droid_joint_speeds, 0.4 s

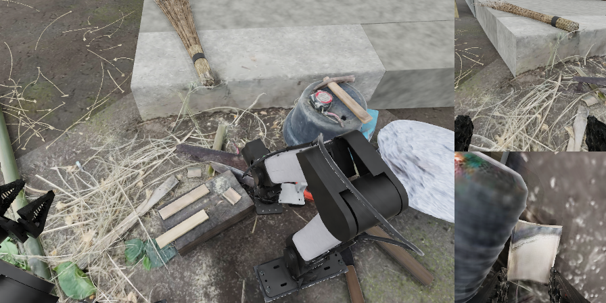R joints 6 85 26 -27 6 112, 194 -208 16, 9 -10 -99, -95 28 -11, 30. L joints 50 89 55 -57 80 87, 287 294 247, 75 -65 -17, -65 -76 6, 81. Camera -100 7 795, 53 -18 -83, -32 -95 0

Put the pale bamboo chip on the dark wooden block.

[0.02, -0.02, -0.02, 0.00, 0.00, 0.01, 0.72, 0.00, 0.00, 0.00, 0.00, 0.00, 0.00, 0.13]
